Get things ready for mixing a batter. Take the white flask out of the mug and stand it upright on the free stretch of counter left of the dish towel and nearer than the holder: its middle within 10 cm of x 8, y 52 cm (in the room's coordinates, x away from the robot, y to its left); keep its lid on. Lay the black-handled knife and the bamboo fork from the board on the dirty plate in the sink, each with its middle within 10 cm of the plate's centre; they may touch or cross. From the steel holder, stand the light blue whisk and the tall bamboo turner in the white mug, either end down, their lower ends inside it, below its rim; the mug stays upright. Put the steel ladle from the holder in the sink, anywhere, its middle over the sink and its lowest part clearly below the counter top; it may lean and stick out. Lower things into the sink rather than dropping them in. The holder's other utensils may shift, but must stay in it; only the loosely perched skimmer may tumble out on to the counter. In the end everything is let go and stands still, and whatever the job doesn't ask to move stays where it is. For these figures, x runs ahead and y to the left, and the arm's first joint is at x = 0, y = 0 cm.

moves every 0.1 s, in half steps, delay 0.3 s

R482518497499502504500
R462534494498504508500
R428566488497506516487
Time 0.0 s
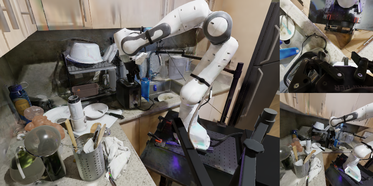C527 R495599478530595507469517406087e582506425

R402594480496510520487
R383616472493512523481
R373626469492514525490
R373626471492514525482
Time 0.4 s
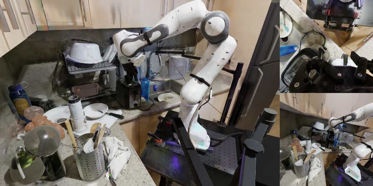C527 R488603478525597507468515407079e578506427

R375622472493514523491
R389608474493512521487
R400592477494512519495
R420568481493510515493
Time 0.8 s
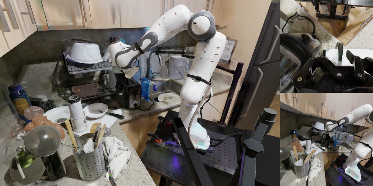C527 R470621475512599504462508408060e566506433

R435550486495508511500
R457528489496506507500
R473512492496506505500
R484502491497504503500
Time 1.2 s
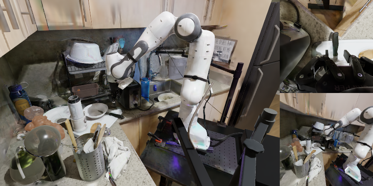C527 R457635472503600501458503409049e553508438

R490498493
R492498491
R494500492
R496500492
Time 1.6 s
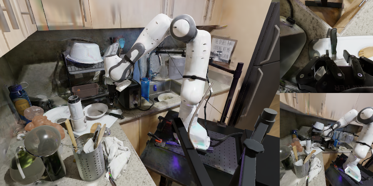C527 R454637472501600501457501410047e549509440

R497500495
hold
hold
hold
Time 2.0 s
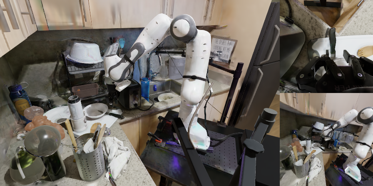C527 R453637471501600500456500410047e549509440

hold
R499522502
R499546502500498500500
R499572502500496500500
R502590501501494498500
R504598501501492498500
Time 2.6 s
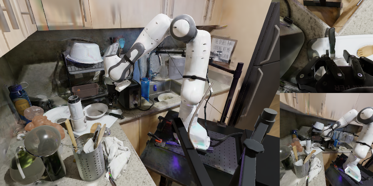C527 R452638471500600500455500410047e548509440

R503598503503490499500
R505584506503490499500
R504568508503488499500
R506542508504490499500
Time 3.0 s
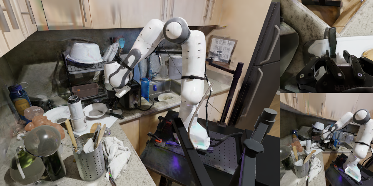C527 R452650471500600499455499410047e541512443

R505520510504490499500
R505504512504490499500
R505498512504492499500
R505498510504492499460
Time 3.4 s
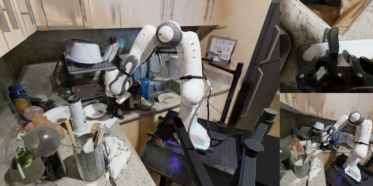C527 R451660470500600498457498410047e535515446

R507498511504492499460
R507498511503494499460
R508500507503496499465
R508502502501498498471
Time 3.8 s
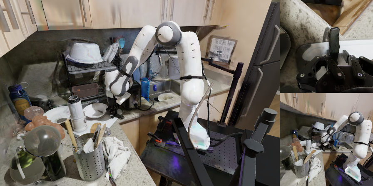C527 R451660470500600499458499409039e534516446

R506502502501498498471
R506502500501500498471
R506502500
R506502500
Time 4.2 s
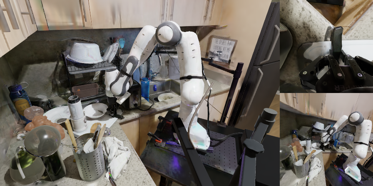C527 R451660471500600500460500408028e534516446

R506502500
R506502500
R506502500
R506502500
R506502500
R506502500
R506502500
R507502498
R505502497
R527500487
R548498479
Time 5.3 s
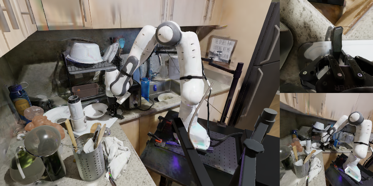C527 R451660472500600500460500408028e535515446

R573498466
R500500500
R500500500
R479500506
R480500504
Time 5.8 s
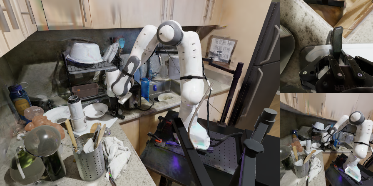C527 R455660471501600500460501408028e536515446

R480500504
R490498505499506502490
R502496507499510502490
R523494499499512502490
R543490488499510502490
R562488475499508502490
R573486466
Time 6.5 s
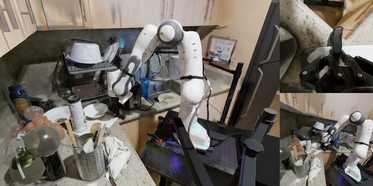C527 R456660472502600500458501409028e537514446

R578478459
R576470457500502506490
R570450457500502508490
R562432456501502511490
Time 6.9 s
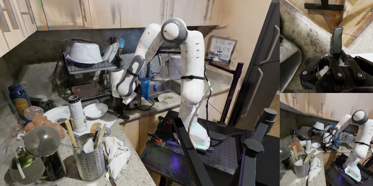C527 R465660470504600500456502410028e542512444

R540398464501502511490
R526372470501500511490
R511334478501496511490
R501308484498494512490
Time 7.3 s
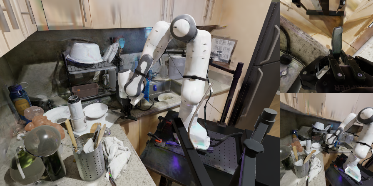C527 R479658465506600500456503410028e552508439

R495290488498492512490
R492282493498490512490
R479284512498488512490
R468292530498486512490
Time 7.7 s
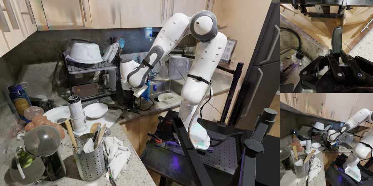C527 R483640463506600501456504410028e571506431

R456318553500484513490
R450344574501482511490
R467378607503478509490
R488404632506478506490
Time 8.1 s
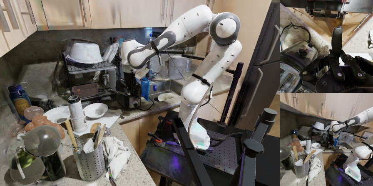C527 R484612466503600502460503409028e588507424

R520434653509476505490
R540454661509476505490
R559474661509476505490
R570484658508476507490
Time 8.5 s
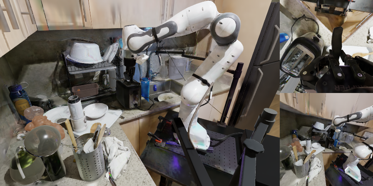C527 R483596480499600504467503406028e590508425

R575492655510476507490
R578498654512476508490
R584508648515476507490
R592516642518476503490
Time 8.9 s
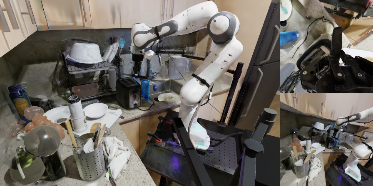C527 R496595503499600505476505403028e591508427

R599528633520476502490
R606536625523476501490
R611544614524476497490
R616550605526476496490
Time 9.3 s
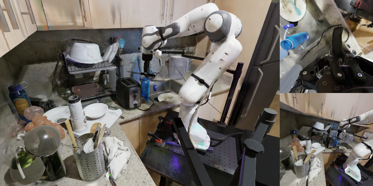C527 R513599523498600509485509401028e592508428

R621556596527478494490
R623560590528478492490
R626562587530478491490
R628564588530478491490
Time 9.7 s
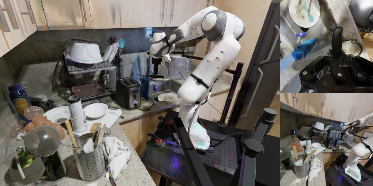C527 R533610537501599517495517402028e592508429

R632564589531480489490
R635564590529480488490
R636566595529480486490
R637568599528480486490
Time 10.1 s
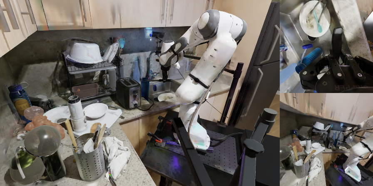C527 R553623547504596528505528404028e590507432

R631580605526480485490
R604562595520484483490
R578548587517488484490e414526622
R564544578515490486490e450530608
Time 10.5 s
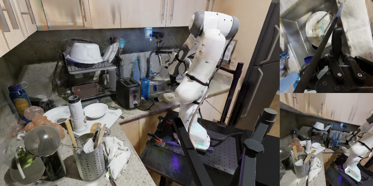C527 R573636555505592538514537408028e583507442

R552536568511492491490e486530592
R555564586508492494490e524548618
R560590604507490498490
R540622621497492503490
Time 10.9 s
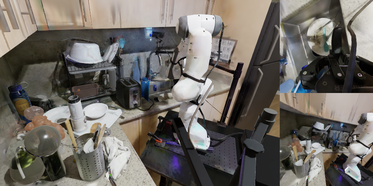C527 R583644561508590542521540411028e573509457

R514646632489492507490
R481656641484494512490
R462658641479494512490e525640654
R464642642474496515490e524640633
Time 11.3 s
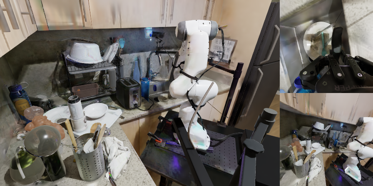C527 R591658567508592539524536410028e577517472

R473626642472500516490
R482602639472500516490
R489584637473502519490
R492564621478502518490
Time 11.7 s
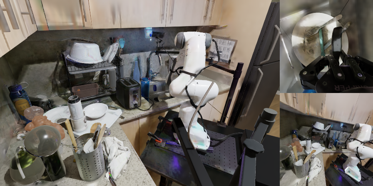C527 R588681580503597525525523406028e581533492

R492552608484502518490
R488532584493502517490
R484518566500502515490
R483510549502502513490
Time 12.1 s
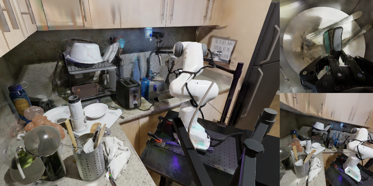C527 R588693592500600507525507403028e583548503

R482504538504502514490
R482502532504502514490
R480500530507502513490
R486500525505502510490
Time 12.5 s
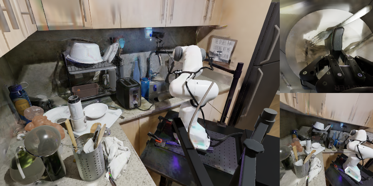C527 R589696597499600503524503403028e584556506

R490500518504500508490
R495498511
R499498504
hold
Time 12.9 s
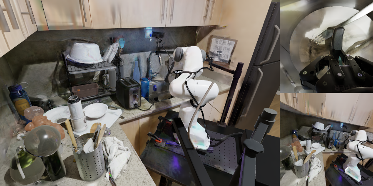C527 R587697600494600505523506403028e585558507

R499498496
R499498496
R499498496
R499498496
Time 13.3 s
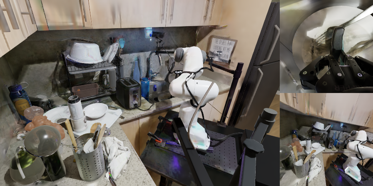C527 R586697601492600506523507403028e586559507

R499498496
R499498496
R499498496
R499498496
R499498496499500497520
R499498496499500497520
R499498496499500497520
R501496496499500497513
R496476486503500497500
R489456474508502496500
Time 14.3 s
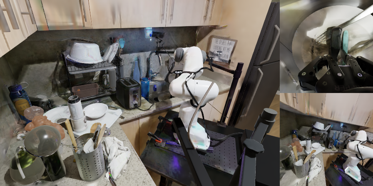C527 R586697601492600506523507403040e585558507

R495430442526502489500
R503410411543502484500
R517380386548504481500
R529352367546504481500
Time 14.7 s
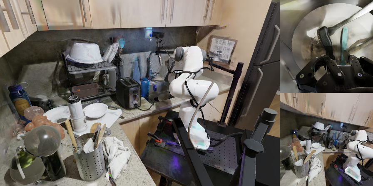C527 R585695600493599508524509403048e585555505

R535332360538504485500
R534316370534504485500
R511312378526502489500
R487314385521502492500
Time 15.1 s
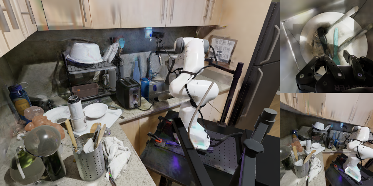C527 R588681590501595531525530408048e582538496

R444326390513502498507
R411336397506504502507
R375356403496504507510
R359370406489506509505e500444305
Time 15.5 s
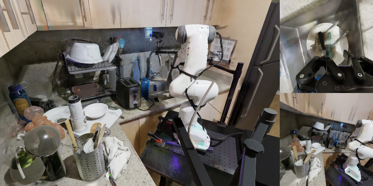C527 R591657574507590543526540412049e578519475

R355376413484508510510
R355382421482508509506
R353388427482508509510
R354394432480508511505
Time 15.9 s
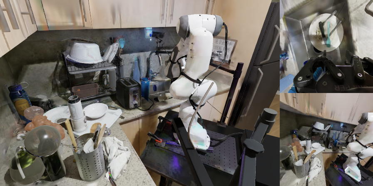C527 R573639561505591540524538411061e573508451

R351396435479508512509
R349394441479508512505
R346396442482508511509
R347400440484508512505
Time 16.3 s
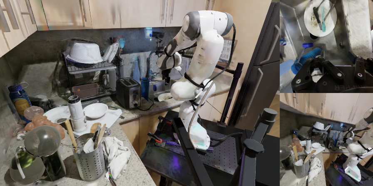C527 R551625548502596530520529406072e574505432

R347410432484508512507
R348418423486508512500
R351430414488508513500
R354438404490508514500
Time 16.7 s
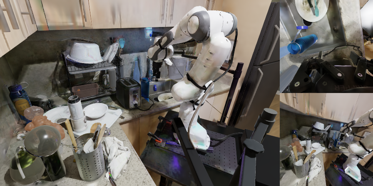C527 R528613536497598519516519403083e576506423

R359450394492510512500
R364458385492510512500
R366462379495510511500e518504483
R366466377496510511500e517504486
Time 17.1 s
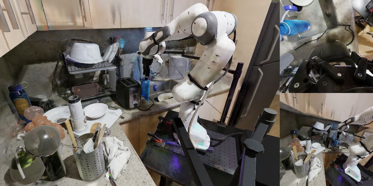C527 R506606521491599511513512402086e577506419

R365468376496510511500
R362470378496510513500
R355468386498508514500
R349466392497508516500
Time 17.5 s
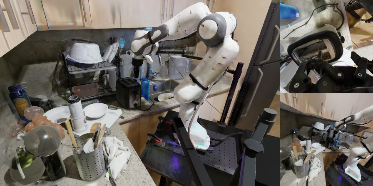C527 R486603502486599508509509401086e579507416

R339466398497510516500
R330468401495510515500
R321470403495508515500
R314470403493508515500
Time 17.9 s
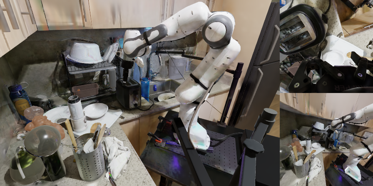C527 R469600482481598506506507400086e579507415

R311470402491508514500
R311470402491508514500
R311470406491508514500
R313472408491508514500
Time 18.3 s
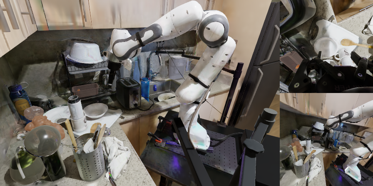C527 R448597465476597506502506400086e573506419

R326474419492506512500
R340476427492506512500
R365478448493506510500
R388478461495504511500
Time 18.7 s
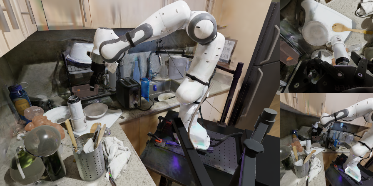C527 R427594449471596504499504400086e561506426

R418482481495504509500
R439482494498504508500
R455484503498504506500
R463482505500502506500
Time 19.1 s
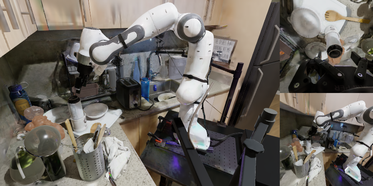C527 R412593439469595502498501400086e551508433

R467484506500502506500
R469484505
R474488504
R480494502
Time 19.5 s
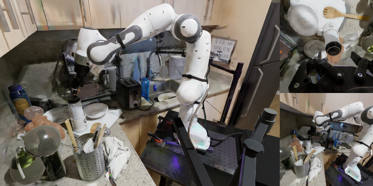C527 R409593438468595501497500400086e548509435

R489498503
R495500503
hold
hold
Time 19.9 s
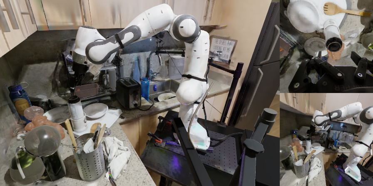C527 R406591439466594501496500400086e547509436

R504498501
R504498501
R504498501
R504498501
R504498501
R504498501
R504498501
R503524499
R499548497
R493576496501500498500
R485598493
R473608492
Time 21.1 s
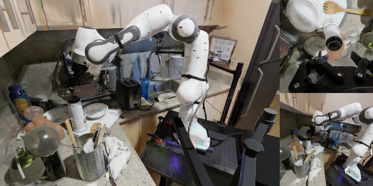C527 R405592439465594501496500400086e546510437

R465610491
R464598493
R468584494
R476554497
